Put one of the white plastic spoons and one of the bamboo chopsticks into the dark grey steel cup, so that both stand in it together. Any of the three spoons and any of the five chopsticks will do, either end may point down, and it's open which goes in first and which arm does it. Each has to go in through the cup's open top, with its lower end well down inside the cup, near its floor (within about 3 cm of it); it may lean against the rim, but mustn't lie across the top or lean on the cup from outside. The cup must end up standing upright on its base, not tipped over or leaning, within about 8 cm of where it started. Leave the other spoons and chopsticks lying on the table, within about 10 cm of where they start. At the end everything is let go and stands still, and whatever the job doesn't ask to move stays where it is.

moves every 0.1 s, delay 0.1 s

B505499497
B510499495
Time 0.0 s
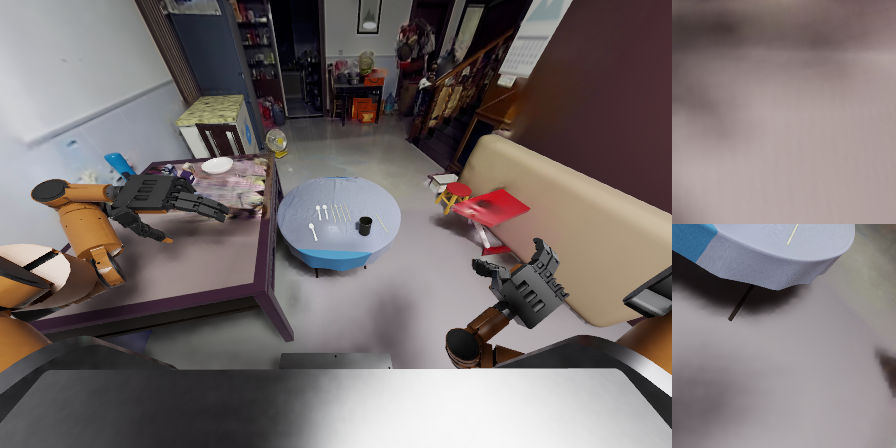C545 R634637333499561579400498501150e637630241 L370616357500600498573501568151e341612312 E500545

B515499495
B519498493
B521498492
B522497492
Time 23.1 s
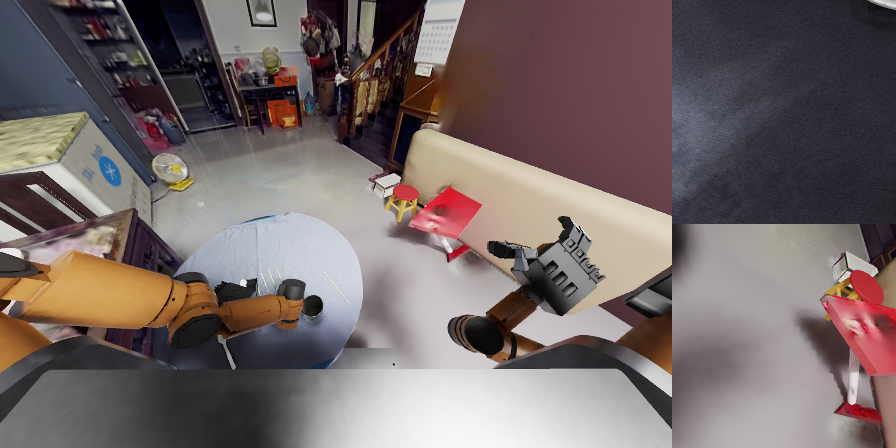C545 R635614341499562579400498500150e641630252 L392699331488599499406488469043e417617290 E500545

L500503500
L501503500
L501502500
L500503500
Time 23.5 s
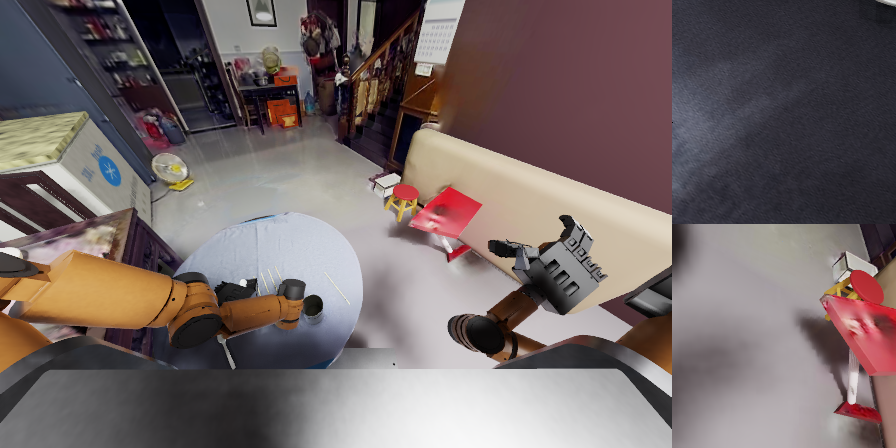C545 R630613342499562579400498500150e637631253 L388699332487599499406488469043e413618291 E500545

L500503499
L500503500
L500502500
L500500500
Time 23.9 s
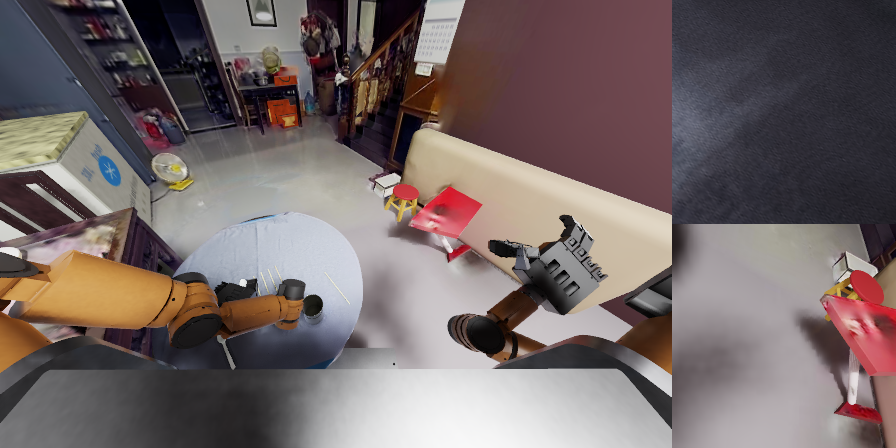C545 R630613342499562579400498500150e637631253 L388700332488599499406488469043e413618291 E500545

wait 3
L500501500500500500489
L500502500500500500489
L500503500500500500490
L500504500500500500490
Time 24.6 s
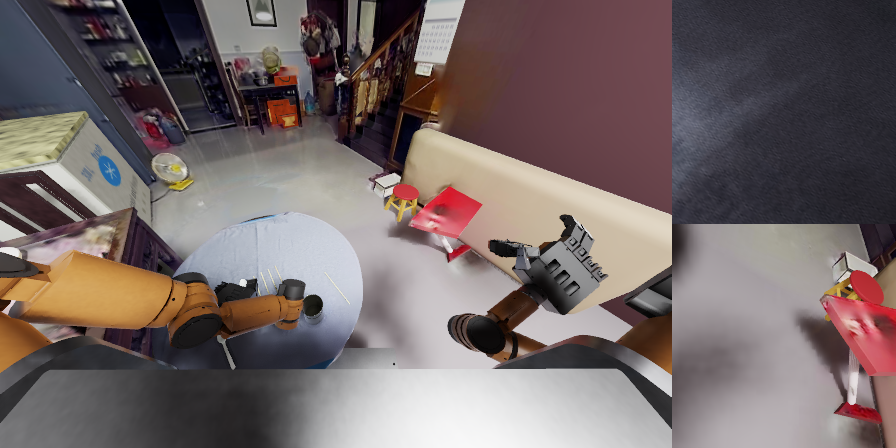C545 R630612342499562579400498500150e636631253 L388700332488599499406488469027e413618291 E500545

L500504500500500500489
L500503500500500501489
L500503500500500501491
L501504500500500500489
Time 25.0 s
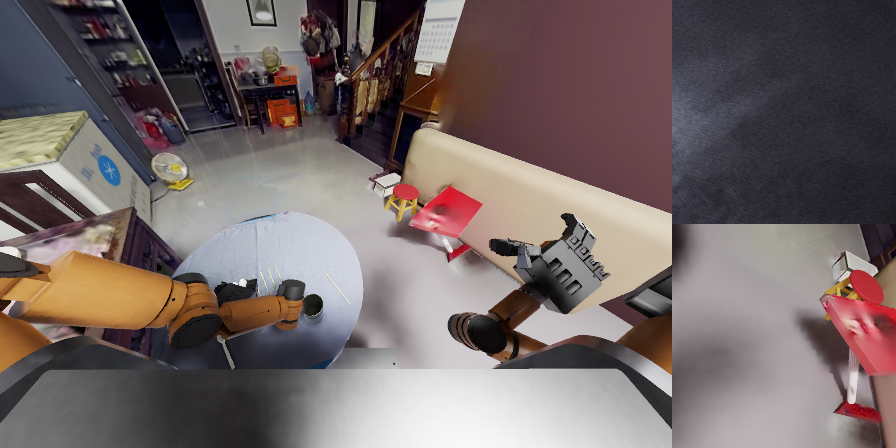C545 R630612342499562579400498500150e636631253 L388700332488599499406488469006e413618291 E500545

hold
hold
L500494501
L500487501
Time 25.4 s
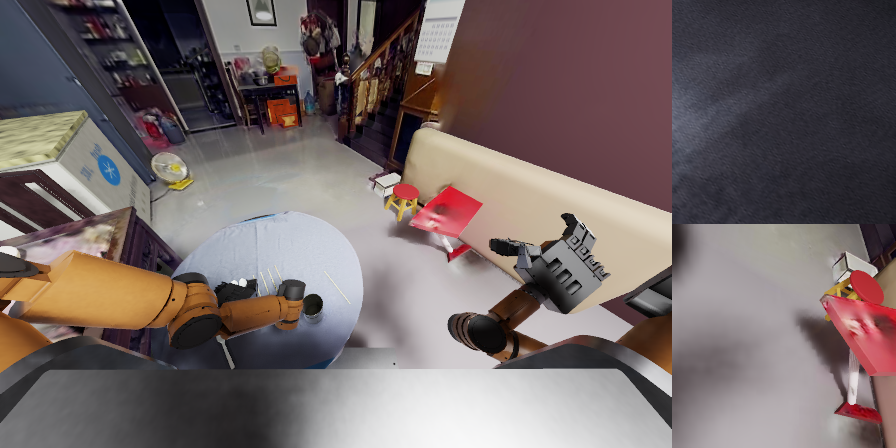C546 R638611337499561579400498500150e644631248 L395699326488599499406488468000e419619285 E500545

L500472502
L499460501
L498478503
L499498499
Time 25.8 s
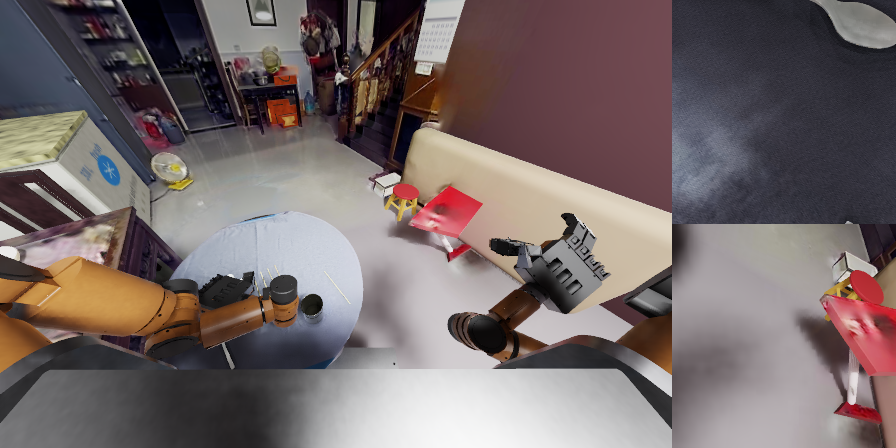C546 R637611337498561579400498500150e644631249 L395686326487599498406488469000e405626281 E500545

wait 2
Le499501500
L500499504502502501500e499501500
L501497508503505502500e499500501
L502495512504507503500e498500502
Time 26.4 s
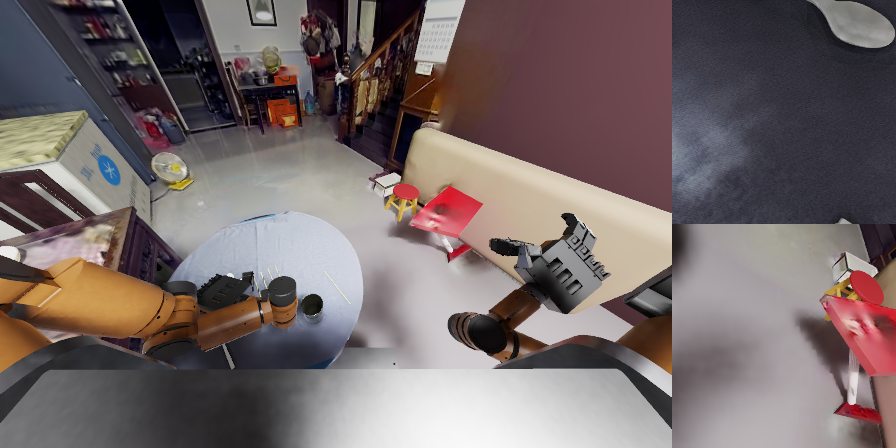C546 R638611337499561579400498500150e644631249 L395686327487599501405488471000e404627280 E500545

L503493516506509504500e499499503
L505491519507511505500e499499504
L507488523508513507500e499499505
L509485526509514508500e499499505
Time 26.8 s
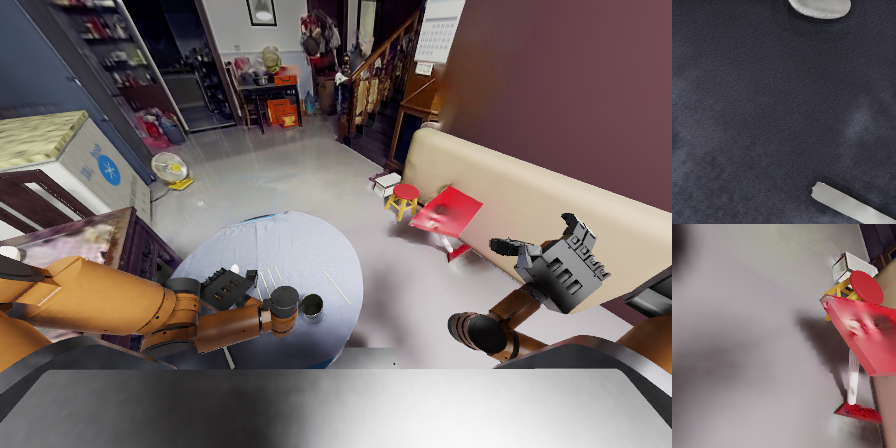C546 R638611337499561579400498500150e644631249 L397682335481597513403483484000e403627281 E500545

L511483528510516508500e497499506
L514480530512518508500e494499508
L519476532514520509500e495499508
L523473532514522510500e495498509
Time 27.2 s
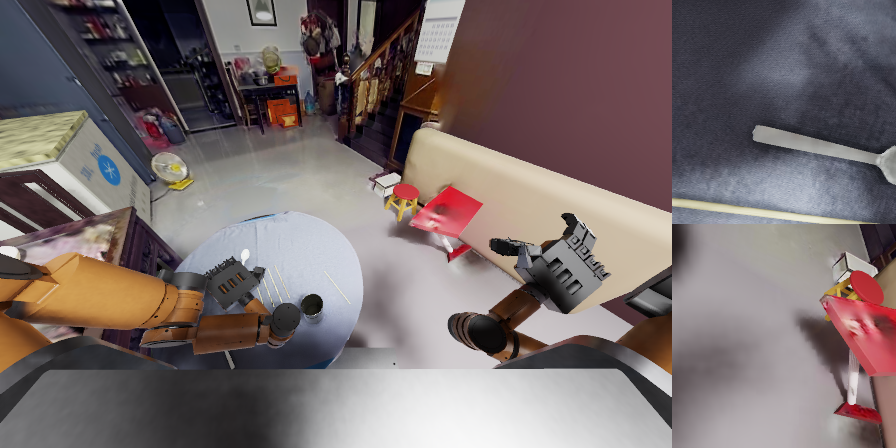C546 R638611337499561579400498500150e644631249 L403673348475590536404471506000e402626284 E500545

L527471532515523510500e494498511
L531467531517524511500e496497512
L535465527517525512500e496497513
L540464524518526512500e495496514
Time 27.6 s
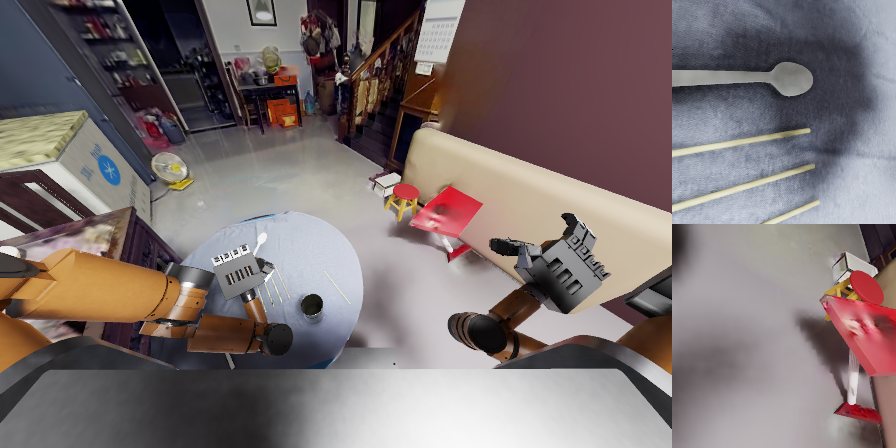C546 R638611337499561579400498500150e644631249 L413661360479576561415455527000e401625288 E500545

L545462520519527513500e497495514
L547462514520528513500e496495516
L550462508520529514500e496494517
L551465501520528515500e495493519
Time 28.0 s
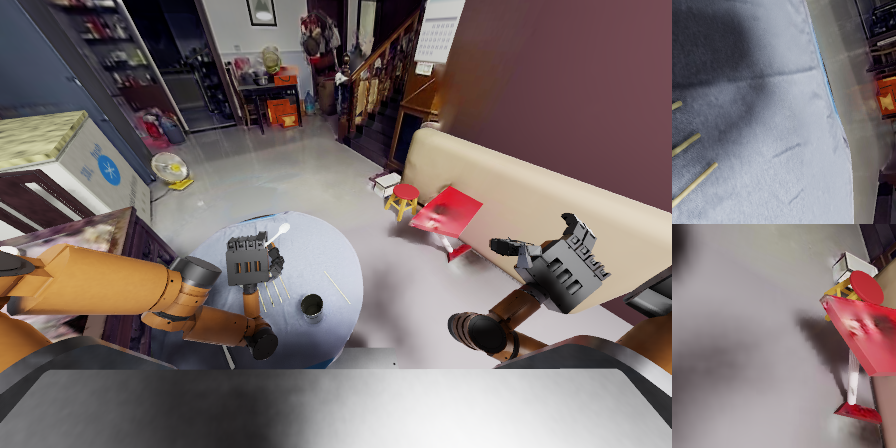C546 R638611337499561579400498500150e644631249 L436643369502548588446427541000e399622296 E500545

L553467494521529515500e498492517
L550471488521528517500e497491520
L549474483521528517500e495489522
L545480479521527517500e500489518
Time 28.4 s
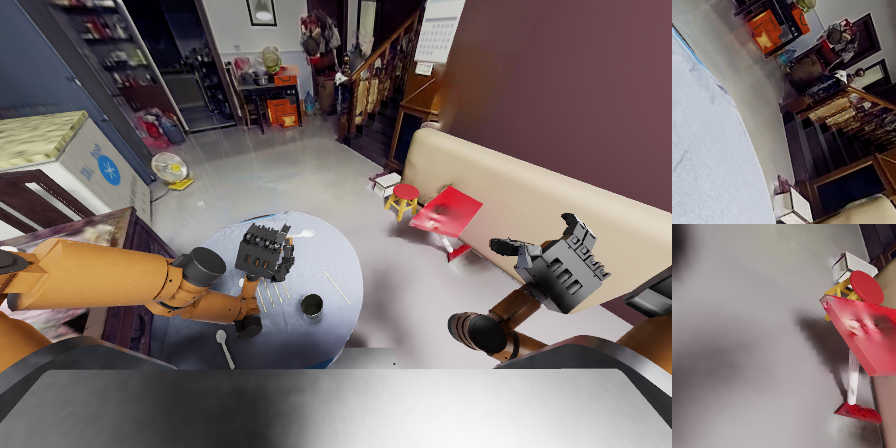C546 R638611337498561579400498500150e644631249 L459629365535523591484406530000e397618304 E500545

L542486474522526518500e501488519
L538491471522526519500e500487520
L532496471522525519500e501486520
L526500473522523518500e502486519
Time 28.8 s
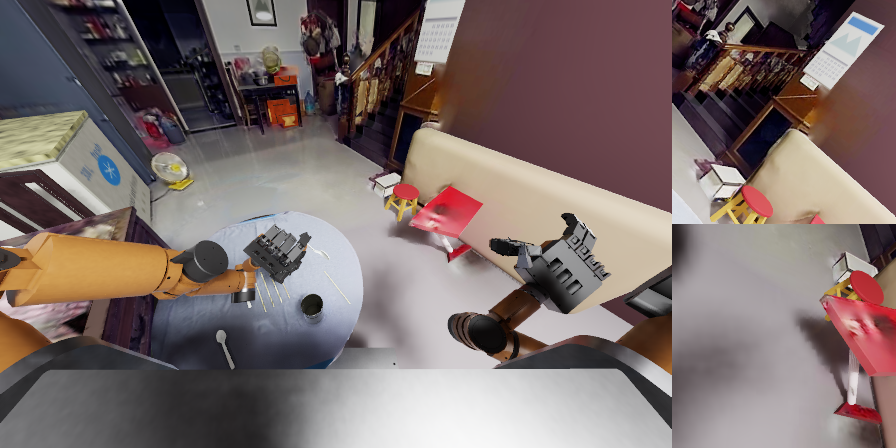C546 R637611337498561579400498500150e644631249 L476623355562511577515401502000e397613311 E500545

L522504472522522518500e503486518
L518508474522521518500e503488515
L513511477522519518500e503488514
L509513479521518517500e504488512
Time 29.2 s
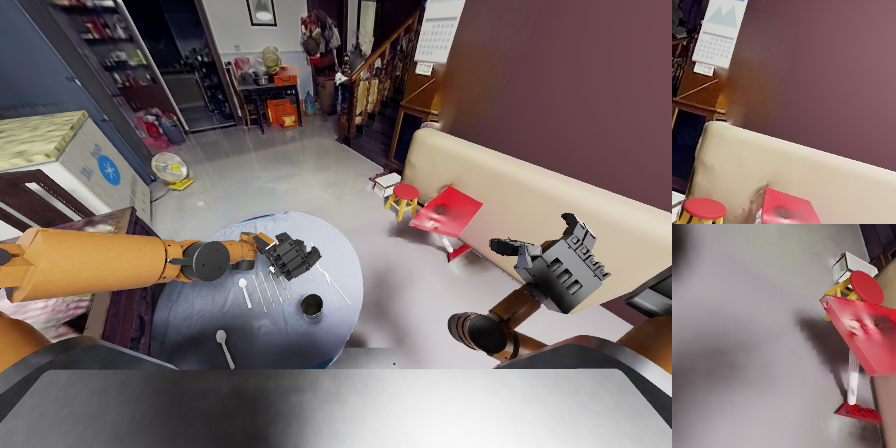C546 R637611337498561579400498500150e644631249 L486625343582510556536415461000e397606320 E500545

L506513484521516516500e504485513
L503513486521515516500e506486510
L501511491520513513500e505487509
L499512493519512512500e505487509
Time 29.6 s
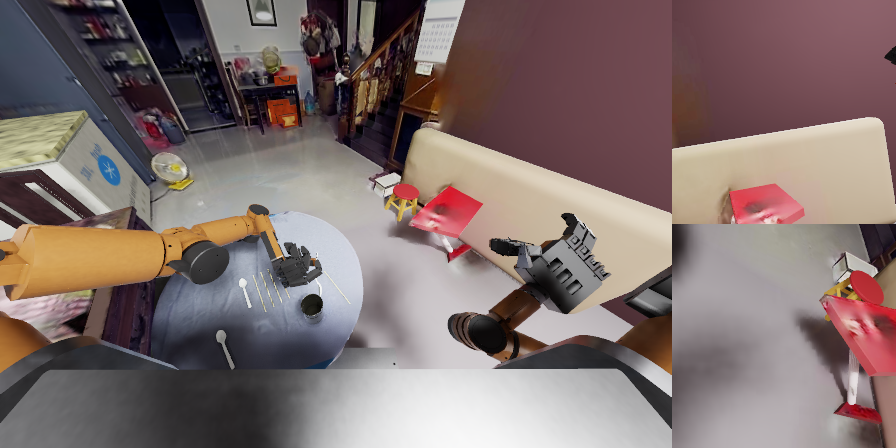C546 R637611337499561579400498500150e644631249 L489632334591519536540448424000e399599326 E500545

L499512496518511512500e505488508
L498510498516509510500e504488507
L497508499515508509500e503492505
L497508499514508508500e503491505
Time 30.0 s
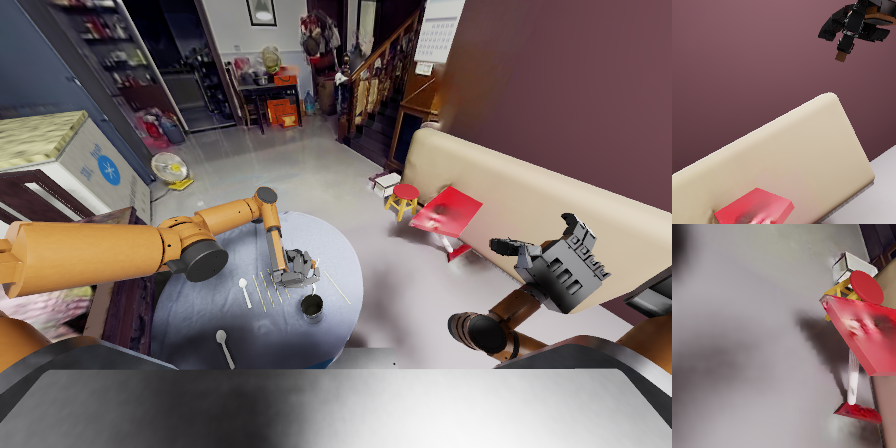C546 R637611337498561579400498500150e644631249 L488637332592527527534477409000e401593329 E500545

L498506500511506506500e503491505
L498505501509505505500e503493504
L498504501508504504500e503494503
L499502501506503503500e502496502
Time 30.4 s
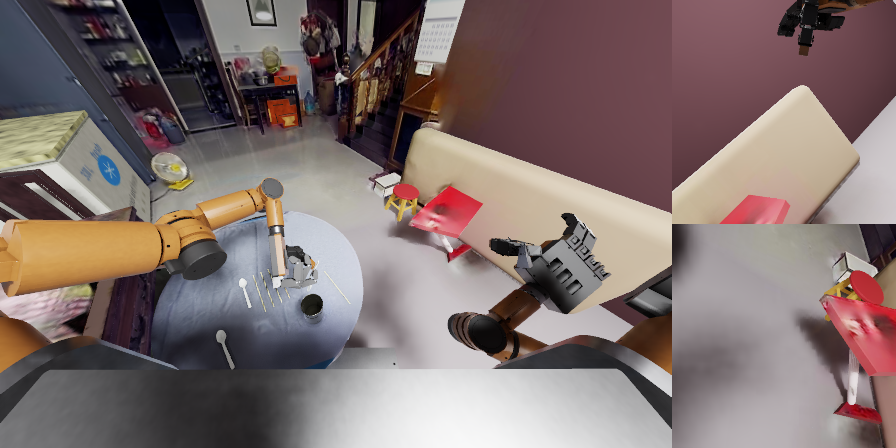C546 R637611337498561579400498500150e644631249 L487639332592532524527496404000e402590331 E500545

L499502501503502502500e502497501
Le501499500
hold
hold
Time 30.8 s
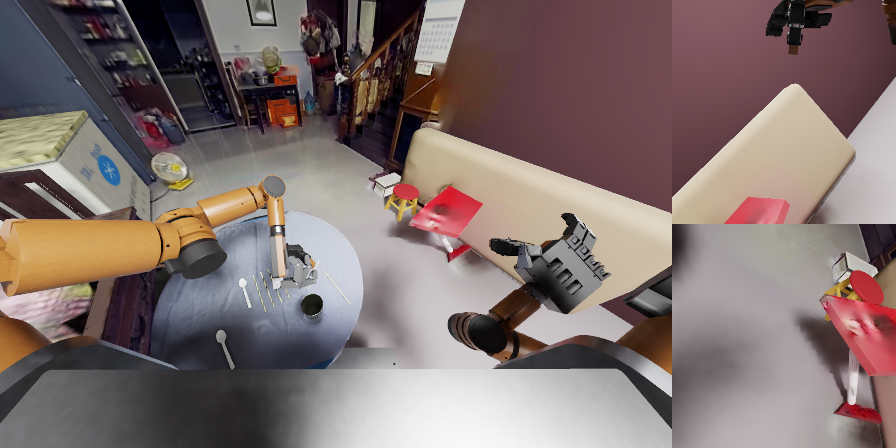C546 R637611337498561579400498500150e644631249 L486640333592533523524500403000e403589331 E500545

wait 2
L503502495
L506504490
L506505488499500499500
L506505488
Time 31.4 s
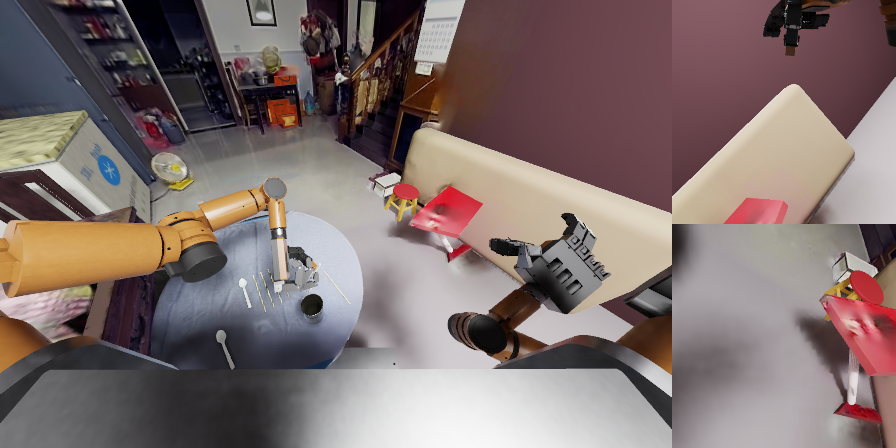C546 R637611337498561579400498500150e644631249 L488641330592533523524500403000e404591330 E500545

L506505489
L506504490e496505500
L503508493e494504502
L499513495
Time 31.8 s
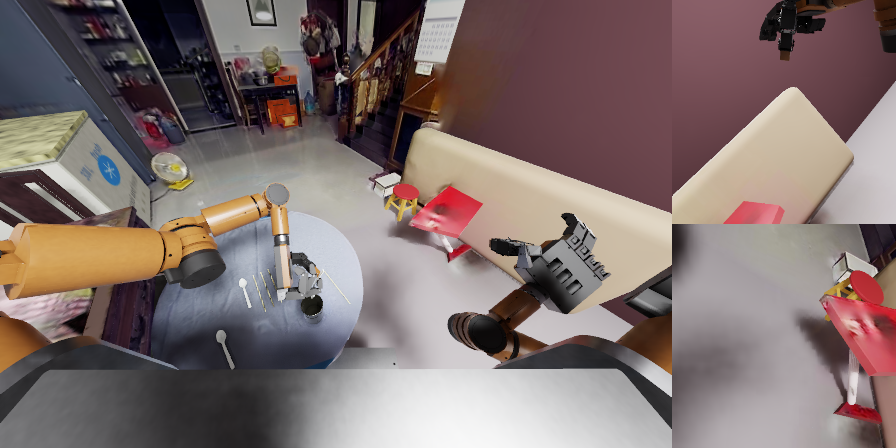C546 R637611337498561579400498500150e644631249 L491643326592532523525499403000e403594329 E500545

L500514496
L500514496
L500513496
L500511497
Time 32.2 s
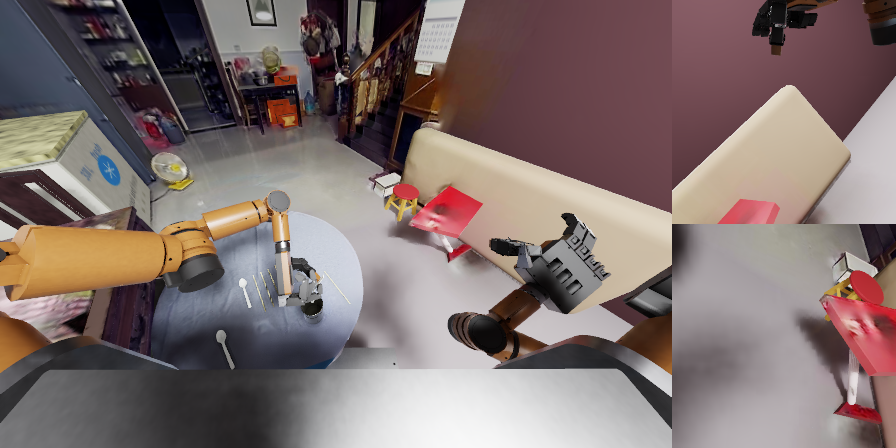C546 R637611337498561579400498500150e644631249 L490649324592532523525499403000e403596328 E500545

L499511498e495501503
L498513498e494501503
L497515499
L498514499
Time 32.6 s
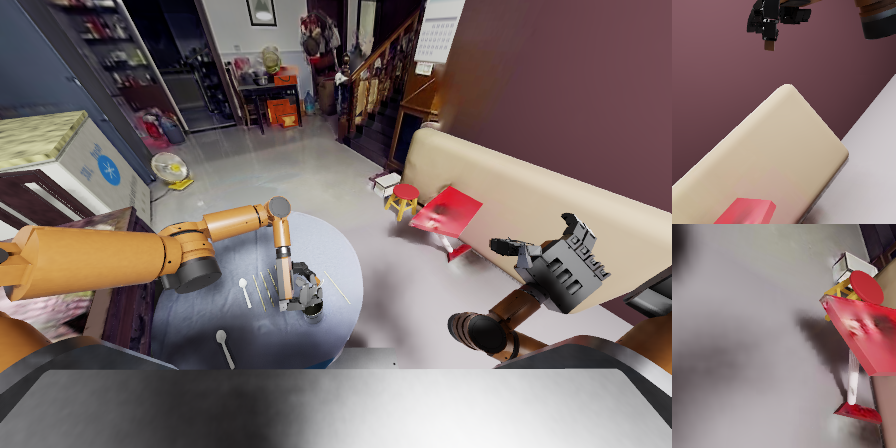C546 R637611337498561579400498500150e644631249 L490654323592532523524499403000e402597328 E500545

L498514499
L498513499
L498512499
L498513499
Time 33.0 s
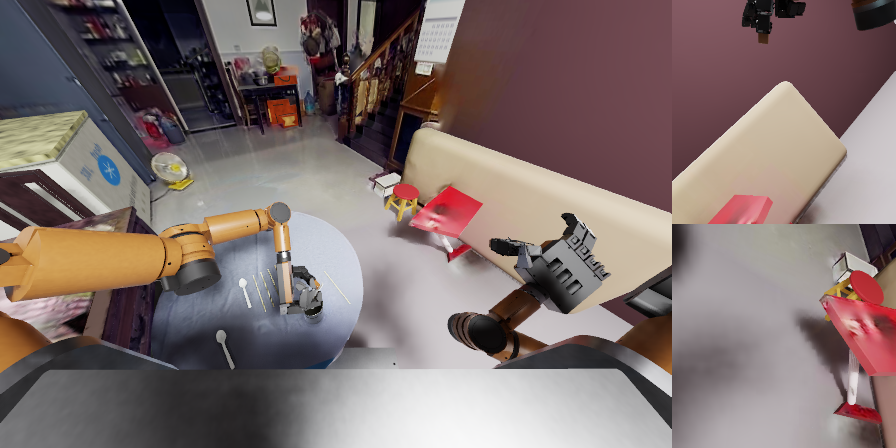C546 R637611337498561579400498500150e644631249 L489659323592532523524499403000e401598327 E500545

L497514499
L497514499e497500502
L498514499e498499503
L497513499
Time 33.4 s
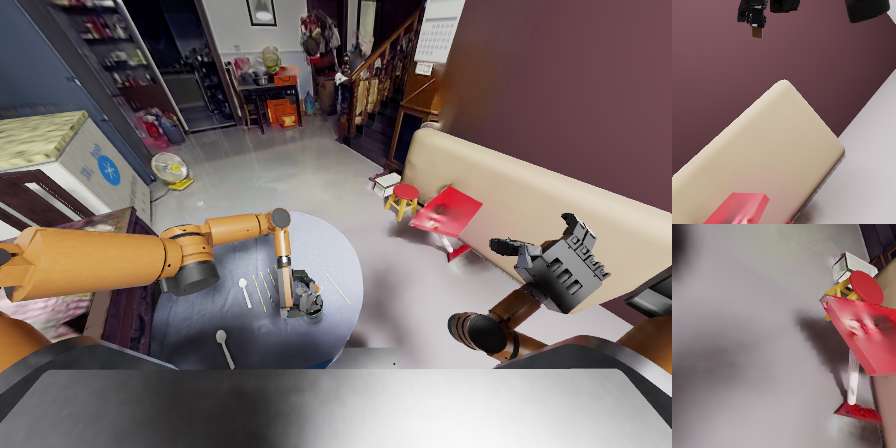C546 R637611337498561579400498500150e644631249 L488665322592532523524499403000e401598327 E500545

L499506499
hold
L500501500500500500530
L500501500500500500530
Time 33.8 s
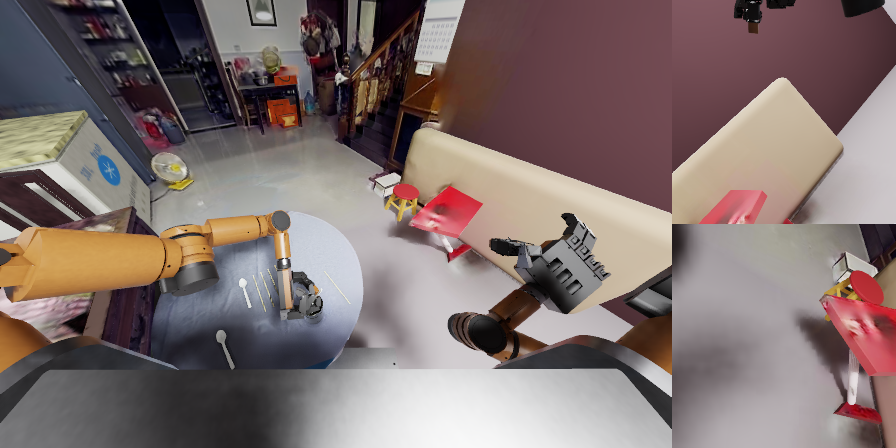C546 R637611337498561579400498500150e644631249 L488668322592532523525499403009e402598327 E500545

L500500500500500500512
hold
hold
hold
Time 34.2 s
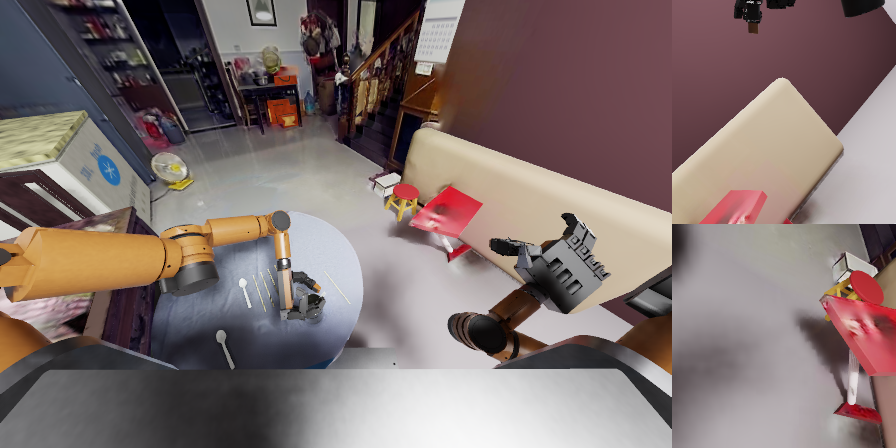C546 R637611337498561579400498500150e644631249 L488668322592532523525499403031e401598327 E500545

L498495500500500500512
L496489499500500500511
L490470498
L484453496
